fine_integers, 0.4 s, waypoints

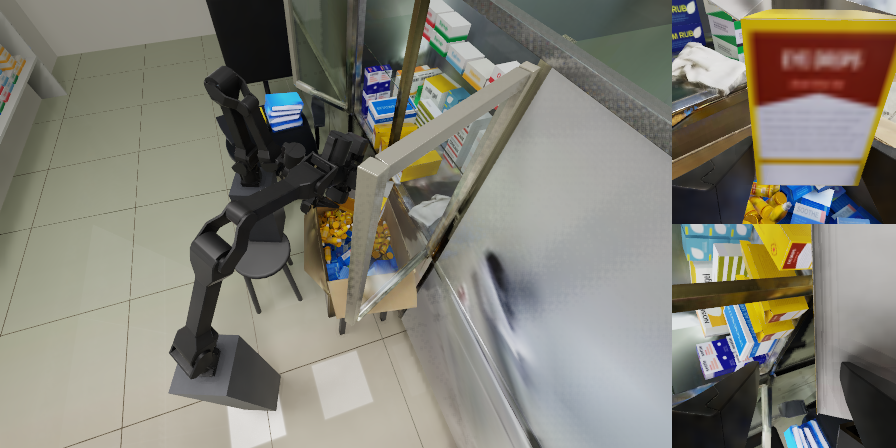R 367 198 195, 44 73 -53, -30 -43 -85, 44. L 321 161 88, 88 -39 -27, -40 -92 0, 50. Camera 333 -430 824, -2 56 -83, 100 4 0
36737,19813,19548,-20513,6088,-3051,4352,32135,16149,8773,22716,-4761,17243,5044

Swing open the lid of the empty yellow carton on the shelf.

35975,18588,20344,-20489,6124,-3003,4352,33289,16785,8692,23009,-4237,17498,4826
